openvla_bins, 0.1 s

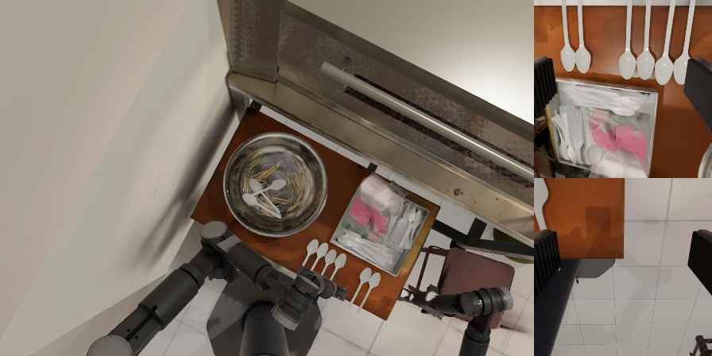R 444 386 1365, -11 27 96, 88 47 -3, 72. L 164 293 1248, 24 20 95, -85 -42 31, 73. Camera 1517, 1 -8 -100

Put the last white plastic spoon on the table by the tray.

done
